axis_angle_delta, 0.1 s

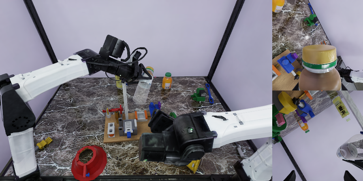R 156 -100 247, 93 5 -36, 16 84 53, 69. L 320 -43 296, 21 -82 -53, -46 -56 69, 51. Camera -171 -6 653, 76 1 -65, 0 -100 -1

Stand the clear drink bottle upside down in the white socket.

right position: 0.0 0.0 0.0; rotation: -0.70 -0.71 -0.10 0.1; gripper: 6.9
left position: -1.6 -2.2 -1.6; rotation: -0.54 0.71 -0.45 3.5; gripper: 4.0
